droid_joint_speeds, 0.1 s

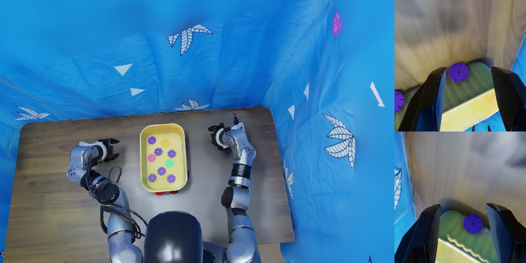R joints -69 -8 -38 48 94 36 -71, 405 -91 70, 37 40 -84, -86 -20 -47, 38. L joints -82 29 103 51 -34 66 76, 370 242 76, 37 -36 -86, 90 -8 42, 39. Camera 75 -44 1091, 32 0 -95, -4 -100 -1

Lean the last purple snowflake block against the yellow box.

done
